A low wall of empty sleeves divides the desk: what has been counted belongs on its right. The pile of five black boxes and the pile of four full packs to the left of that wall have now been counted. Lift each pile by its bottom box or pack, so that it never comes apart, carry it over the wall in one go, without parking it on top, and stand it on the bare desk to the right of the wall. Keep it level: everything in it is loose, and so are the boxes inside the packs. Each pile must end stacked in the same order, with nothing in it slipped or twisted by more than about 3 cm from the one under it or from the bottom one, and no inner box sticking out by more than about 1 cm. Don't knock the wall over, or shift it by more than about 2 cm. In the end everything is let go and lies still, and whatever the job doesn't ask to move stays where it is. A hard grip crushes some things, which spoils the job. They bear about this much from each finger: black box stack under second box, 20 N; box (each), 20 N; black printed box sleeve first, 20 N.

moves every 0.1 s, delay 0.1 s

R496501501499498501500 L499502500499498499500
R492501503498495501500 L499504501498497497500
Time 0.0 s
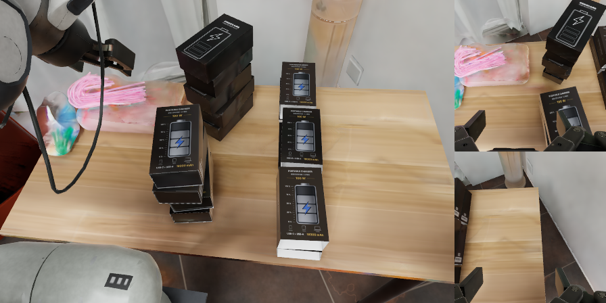C555 R615595333507588546599500484088e574547188 L436592363507587548598502483088e430549210

R480504506494488504500 L497511501496492493500
R470506510492482506500 L496517502493488489500
R456507514489476510500 L494524503490483484500
R448508518487472513500 L492528504488480481500
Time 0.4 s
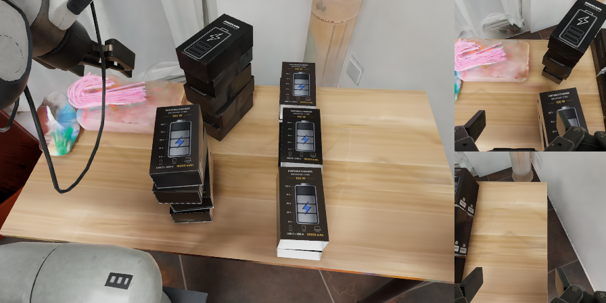C555 R606598334496592540600504500088e581543192 L435596363510589544599492494088e431545213

R441510520485469515500 L491531504487478479500
R439513520485469515500 L491531504487478479500
R436516520485469516500 L491531504487477479500
R434519519486469517500 L491530505487477479500
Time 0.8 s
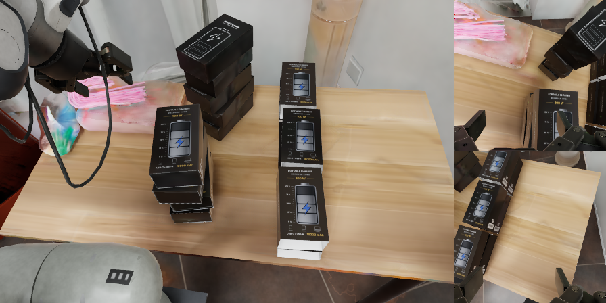C555 R588603337472593522593521529088e594534204 L432606363520592535595473518088e432539219

R430522517487469518500 L491531505487477479500
R428524516488470518500 L490532506487477480500
R423527515489470519500 L490533506487477480500
R420530515491470519500 L489534506487477480500
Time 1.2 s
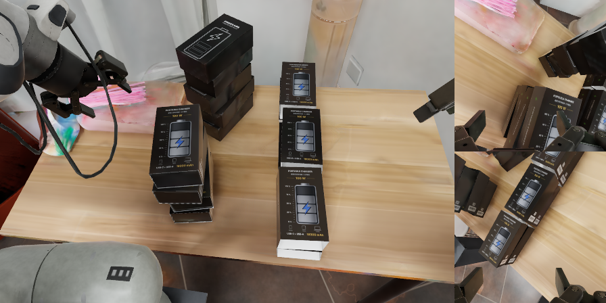C555 R565612340451587500574542552088e600525225 L430617363531591528581459542088e432533228

R418535515493471519500 L489536505487477480500
R417538515495472519500 L489538505487476481500
R417542514497473517500 L489540504487476481500
R417544514499474516500 L490543503487476481500
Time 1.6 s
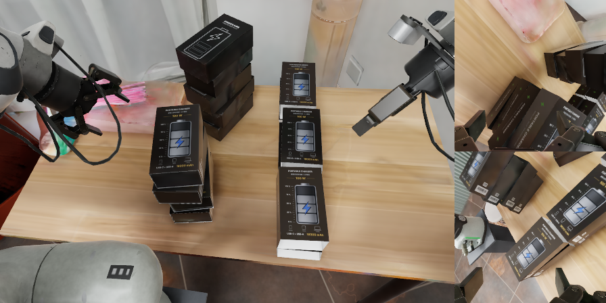C555 R539624342438576480547557567088e595521248 L427628363543587525560452564088e430528238

R418547513502476515500 L491546501486476481500
R418549513504477514500 L492549499486476482500
R419552513507478512500 L495554497486476482500
R419554512510479511500 L498557496486476483500
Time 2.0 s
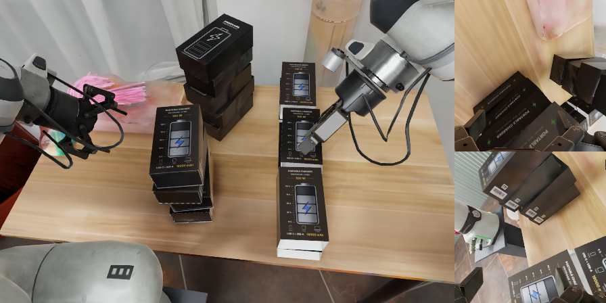C555 R518637343434569469525559577088e582523267 L425640362552582524537453580088e427523250

R421558513513481509500 L504565493486476484500
R423561513515483508500 L508571490487477485500
R429562513517487505500 L514570487489481489500
R435561513519489504500 L517568484491485493500
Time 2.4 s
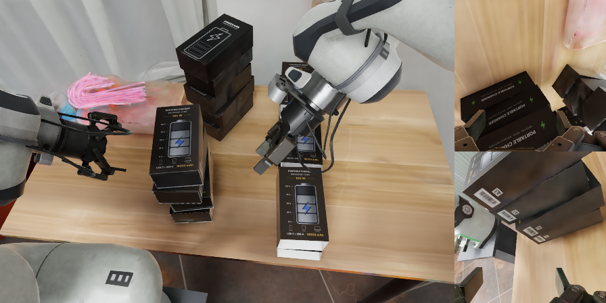C555 R493657345435569467504547588088e565531283 L429660359560574529505460592088e425521270

R448553512518492502500 L518555485493490497500
R458545511516495501500 L519544487495494500500
R471531511513497501500 L514529491498497501500
R480521510510499502500 L511519494
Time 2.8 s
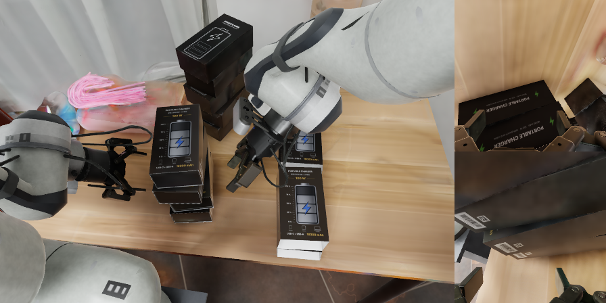C555 R481672346438573473499534594088e556537288 L434673355560575529498466594088e426521284

R488510509506500502500 L506510496
R493503508504501502500 L504505497
R495499508503501502500 L503502498
R495498507503501502500 L503502499
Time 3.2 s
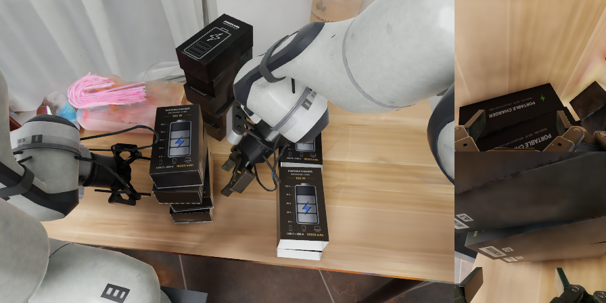C555 R480674347438574475498531595088e553538289 L435675355560575529498466594088e427521288

R495498506 L503502498
R496498505 L503502498
R496499503 L503501498
R497500502 L502500499
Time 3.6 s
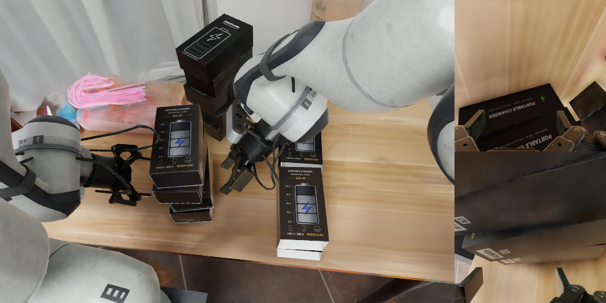C555 R480673348437574476498529596088e553538289 L435675354559575529498465594088e427521288

hold
hold
hold
hold
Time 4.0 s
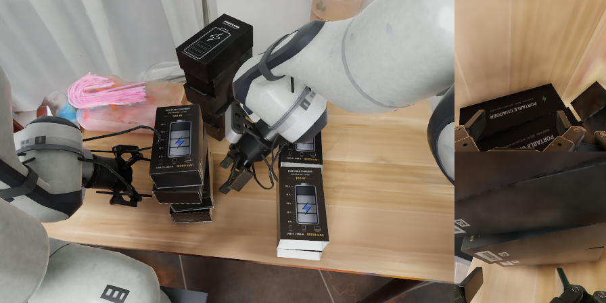C555 R479673348436573477498529596088e553539289 L435676354559575529498465594088e427521288

hold
R500506502 L504503501
R500512504 L507508501
R499522507502500500500 L513517500
R497531510504501500500 L517526499498502500500
R493535510504501500500 L518533498497503501500
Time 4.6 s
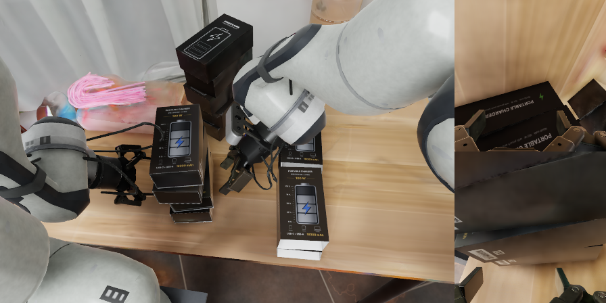C555 R479677349436574479499527596088e551541291 L439677355559574532496463593088e429522291

R490535508 L517536498497503501500
R489528507 L514533501497503500500
R488522507 L510528504498502499500
R491514506 L506521506
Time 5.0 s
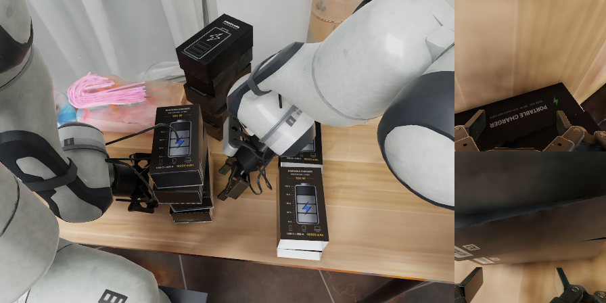C555 R476687351437575480499525597088e548546295 L444685353559575530498464593088e433524300

R493508505 L503516507
R496502504 L502511506
R498499503 L501507506
R500498502 L501505506
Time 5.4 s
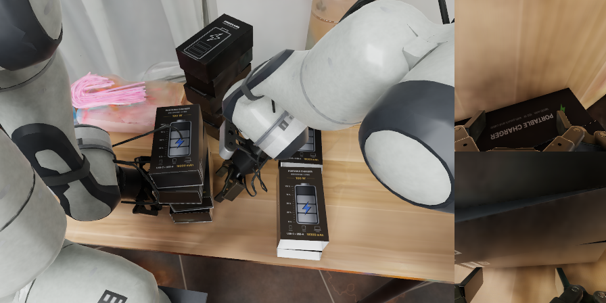C555 R474690351436575481499525597088e546549297 L445688353558576529499465594088e435526305

R500498502 L501504506
R501498501 L501504506
R501498501 L501504506
L500505504
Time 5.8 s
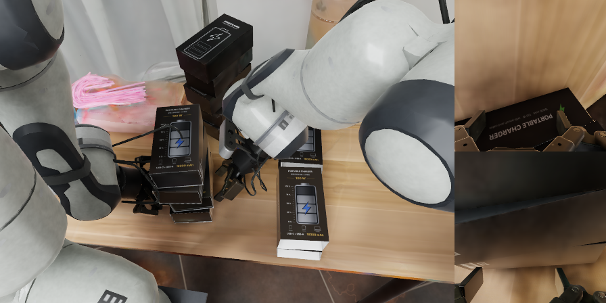C555 R474690352436574481500525597088e546549297 L445688354559575529499465594088e435527306

L499505503
L499504501
hold
hold
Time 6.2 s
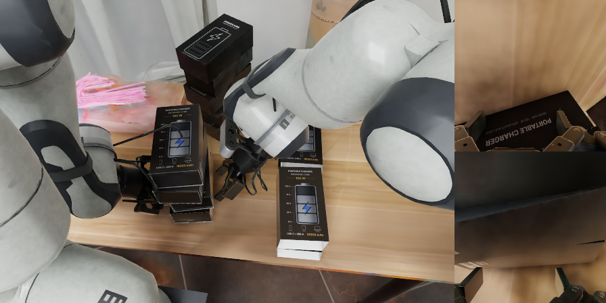C555 R474690352436574481500525597088e546549297 L445689355560575528499465594088e436528308

L500498500
L500497500
L500497500
L500497500
L500497500
L500497500
L500497500
L500497500
L500497500
L500497500
L500497500
L500497499
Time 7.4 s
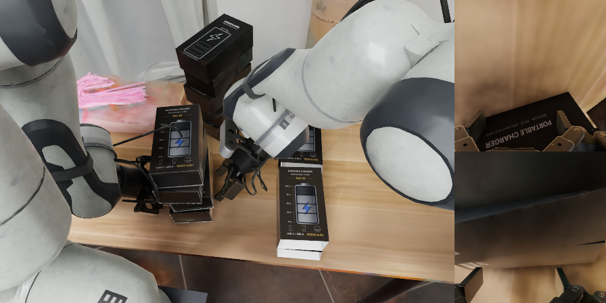C555 R474690352436574481499525597088e546549297 L445689355560575529499465594088e436528309

L500498499
L501499498
L501500497
L501500496
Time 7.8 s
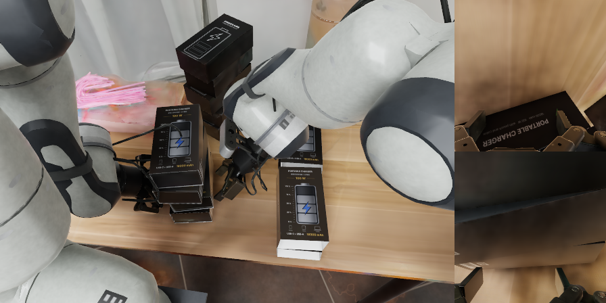C555 R474690352436574481499525597088e546549297 L445689356560575529499465594088e436528308

R496503501500501499500 L505499496
R492507502 L509497497500499501500
R488506501 L514497498500500500500
R483505500500501500500 L519498498
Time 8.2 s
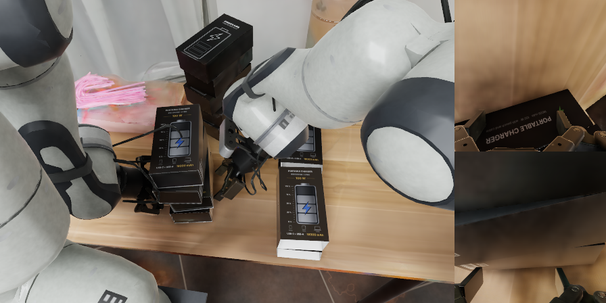C555 R473689352436574481499524597088e546549297 L447688354560574530498465593088e436527307

R478503499499501501500 L523498497500502498500
R475501499499501502500 L527498497499503497500
R466496498498501504500 L537494496499504494500
R457490497498501505500 L547490495500505492500
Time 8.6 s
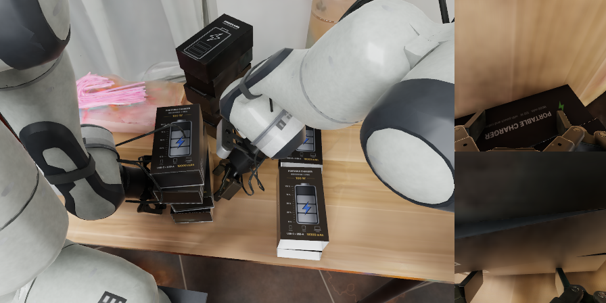C555 R472689352436574481499524597088e546549297 L448688354560574530498464593088e436526305

R459481493497501507500 L547485495500506491500
R461472490497501508500 L547480495500506490500
R461467489497501509500 L546476494500506490500
R462463489496501510500 L546472494500506490500
R461461489496501510500 L545471493499506490500
R461461488496501511500 L543471493498506490500
R460463488496501510500 L542473492498506490500
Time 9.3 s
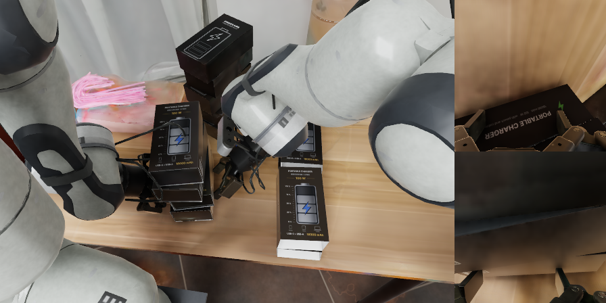C555 R472686352434573482499524597088e548547296 L448685355560574531498463593088e434525302

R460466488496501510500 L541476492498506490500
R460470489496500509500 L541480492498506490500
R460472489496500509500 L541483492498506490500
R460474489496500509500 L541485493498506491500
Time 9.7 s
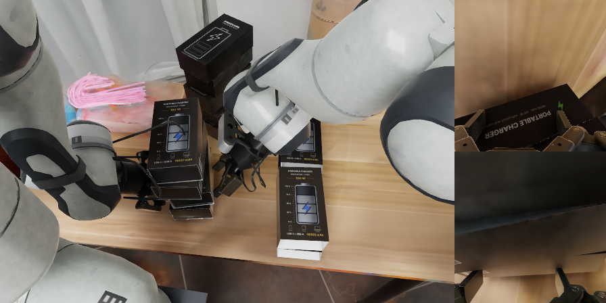C555 R472682352433572482499524597088e549546295 L449682355561573531498462593088e433523298

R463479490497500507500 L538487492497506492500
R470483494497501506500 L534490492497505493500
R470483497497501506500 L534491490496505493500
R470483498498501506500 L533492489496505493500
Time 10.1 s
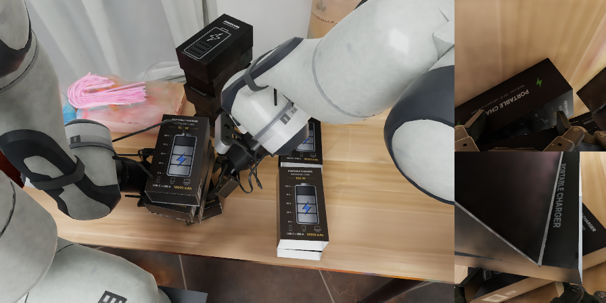C555 R470681350432571480497525597088e549545295 L450681355562572531498461592088e433523296

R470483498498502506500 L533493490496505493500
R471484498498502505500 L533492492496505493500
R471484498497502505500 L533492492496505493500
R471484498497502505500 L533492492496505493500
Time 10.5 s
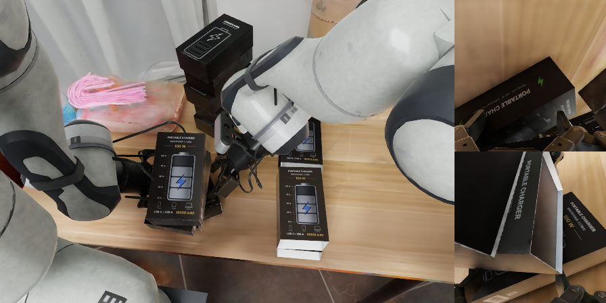C555 R470681350432570480497524597088e549545295 L450681355562572531498462592088e433523296

R474486499498502505500 L529493493496504494500
R478488499498502504500 L526495494496504495500
R481491500498501503500 L522496494496504495500
R484493500499501503500 L518498495497503496500
R487495500499501502500 L515499495497503497500
R490496501 L512501496497503498500
R492498501499501501500 L509502496497503498500
R494499501 L507503496497503499500
R496500502500500500500 L505503497497502499500
R497501502 L503504497497502499500
R498502502 L502505497497502500500
R499502502 L501505497497502500500
R500503502 L499505497497502500500
R501503502 L498506498497502500500
R502504503500500499500 L497506498497502501500
R503504503 L496507498497502501500
R504504502 L495507498497502501500
R505504502 L494507498497502501500
R506504502 L493507498497502501500
R507503501 L492507498497502501500
R508503501 L492507498497502501500
R508503500 L492507498497502501500
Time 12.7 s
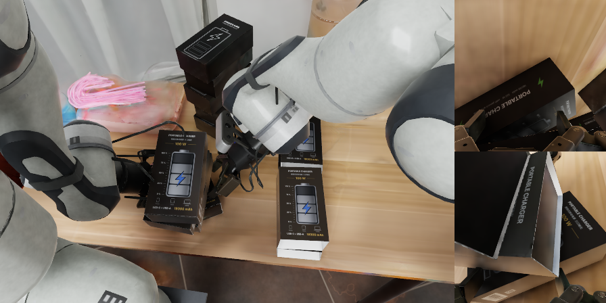C555 R470681350432570481497524597088e549545295 L450681355562572531498462592088e433523296

R509502499 L491507498497502501500
R510502498 L492506498497502500500
R510501497 L492506499497502500500
R510500497 L492506499497502500500
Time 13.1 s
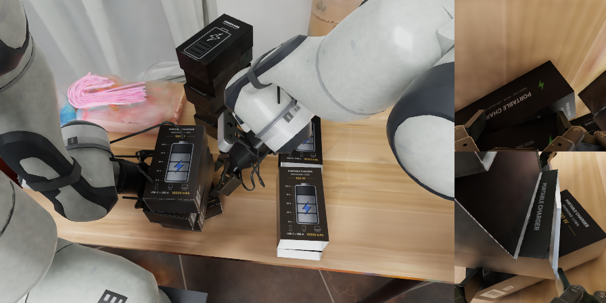C555 R472681351432571481498524597088e550545295 L448681354561573531498462592088e432523296

R511499496 L491506499497502500500
R512498496 L491505500497502500500
R514498496 L490504500497502500500
R515497495 L490504501497502500500
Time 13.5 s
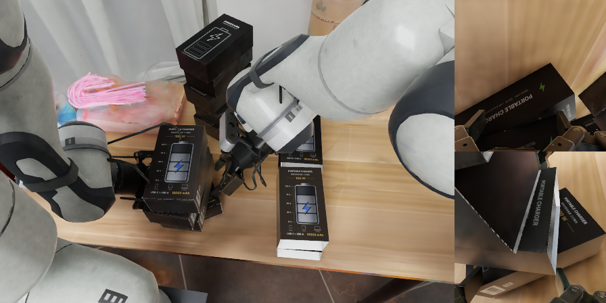C555 R473681351432571481498524597088e550545295 L447681354561573531499462592088e432523296

R516497495 L489503502
R517496494 L488502502
R518495494 L488501503
R519495494 L487500504
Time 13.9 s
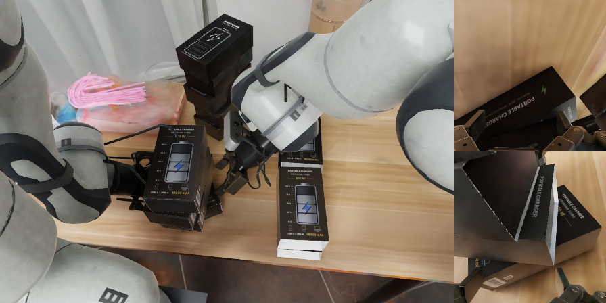C555 R476681352432571482498523597088e552543295 L444681353561573530500462592088e431523296

R518495494 L488500505
R516495493 L489499505
R513496493 L492500505
R510497493 L494500504
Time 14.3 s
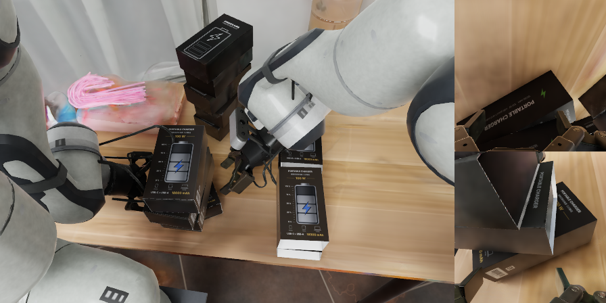C555 R479680352432571482499523597088e553542294 L443681353561573530500462592088e430523296

R507498493 L495500504
R506498494 L496501504
R505499495 L496500504
R504499498 L496500504
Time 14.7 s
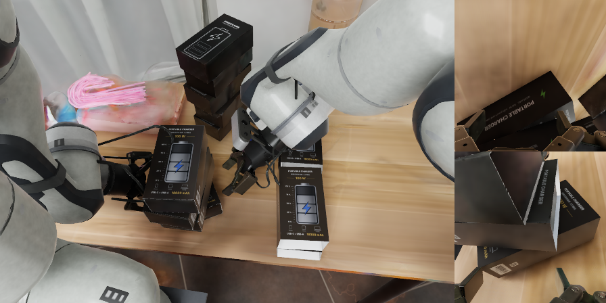C555 R480679350432571480497524597088e554542294 L443681353561573530500462593088e430523296

R502499499 L496501504
L497502503
L498503501
L499504499
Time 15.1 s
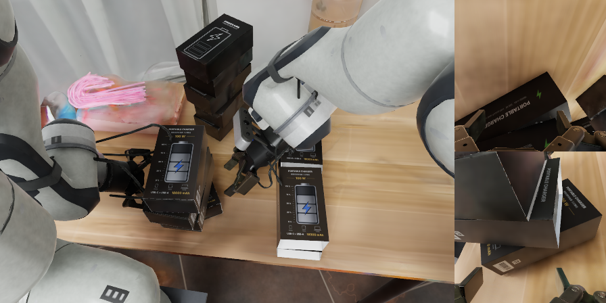C555 R481679350432571480497524597088e554541294 L442680355562573529500463593088e430523296

L500505498
L500504498
L500504499
L500502500
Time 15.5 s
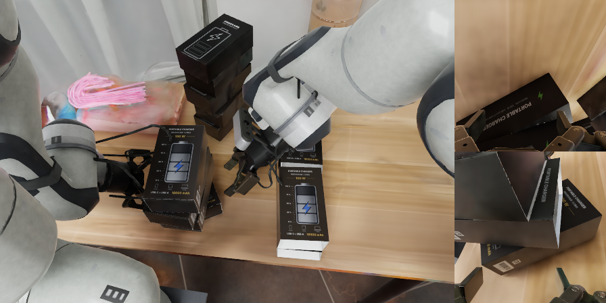C555 R481679350432571480497524597088e554541294 L441681354562573528500464593088e430523297

hold
hold
hold
hold
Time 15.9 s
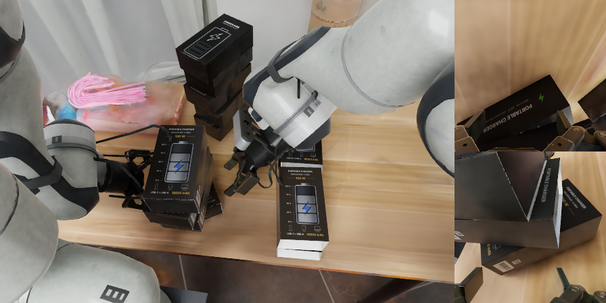C555 R481679350432571480497524597088e554541294 L441681354562574528500465594088e431524299

R499505502 L498502500
R499509505500500498500 L495505499500499500500
R499515507501499497500 L493509498497498500500
R499520509503499495500 L491513498495497501500
R498525511504498493500 L492516499493496501500
R496529511505498492500 L494517500491496501500
R492530510504498493500 L498517501491496501500
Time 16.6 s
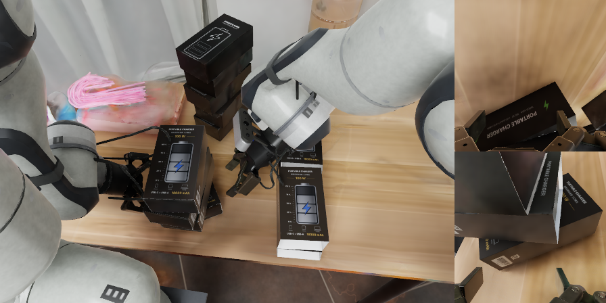C555 R482682350437575480495522598088e553542294 L439685353560576525498471596088e432525303

R490530510504498493500 L501516501491496501500
R490527510503499495500 L504514501494497501500
R490524510502500496500 L506511501496497501500
R491520510 L506508502498498501500
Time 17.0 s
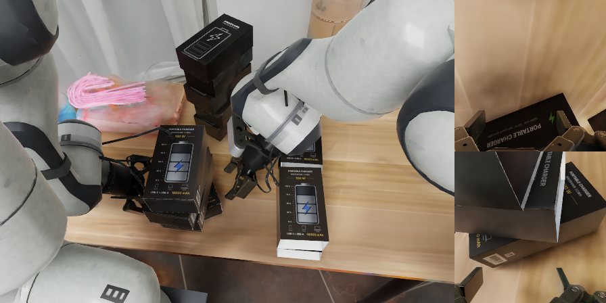C555 R481686350440578481495520598088e551544295 L440689352560578520497477597088e433527307

R491517510 L507505503499497501500
R489515509 L508503505500498501500
R487514507501502499500 L510502506
R489514505501505499500 L507502508500501501500
